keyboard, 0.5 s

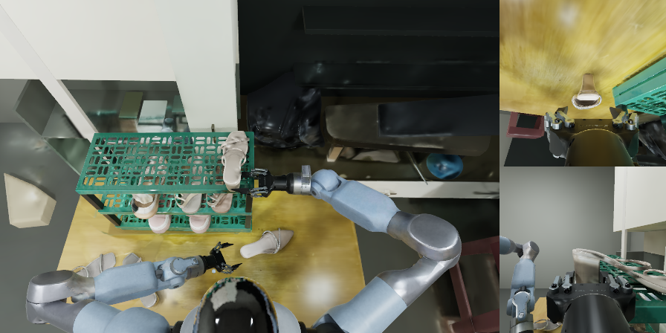R -44 877 438, -100 0 2, 2 0 100, 49. L -45 1249 295, 72 59 36, -45 0 89, 85. Camera 1361, 1 87 49, 100 -1 0

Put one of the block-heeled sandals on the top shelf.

R> f1 s1 x43 L> x1
